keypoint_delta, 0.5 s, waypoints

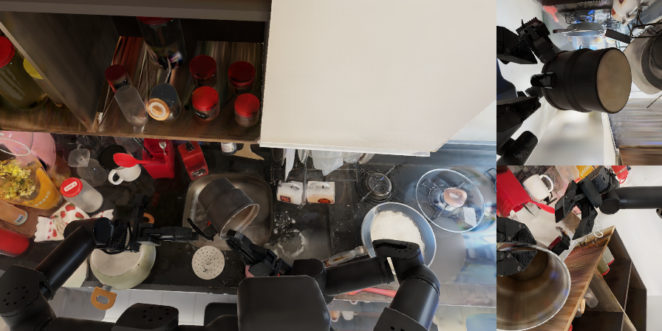R -47 947 214, -74 -37 56, 58 -78 24, 7. L -156 923 212, 97 -22 -4, -22 -97 -3, 47. Camera 1197, 1 90 43, 100 -1 0

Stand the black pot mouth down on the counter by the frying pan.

R500500500504494502496506498 L545490497499497501500506500
